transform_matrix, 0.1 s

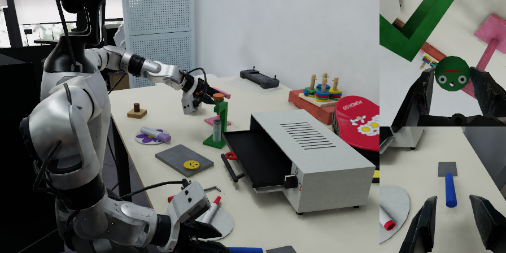R 189 -352 69, 90 -7 -43, -7 -100 1, 39. L 421 201 109, 82 -5 -57, -30 81 -50, 43. Camera -17 -776 510, 30 85 -42, 94 -33 0
right matrix: 0.431 -0.072 0.900 0.189 -0.024 -0.997 -0.068 -0.352 0.902 0.008 -0.431 0.069; gripper: 0.039
left matrix: -0.481 -0.299 0.824 0.421 -0.582 0.812 -0.045 0.201 -0.655 -0.501 -0.565 0.109; gripper: 0.043

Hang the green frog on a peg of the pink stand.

right matrix: 0.431 -0.071 0.900 0.190 -0.023 -0.997 -0.068 -0.352 0.902 0.008 -0.431 0.069; gripper: 0.040
left matrix: -0.484 -0.300 0.822 0.425 -0.582 0.812 -0.046 0.202 -0.654 -0.500 -0.567 0.107; gripper: 0.040
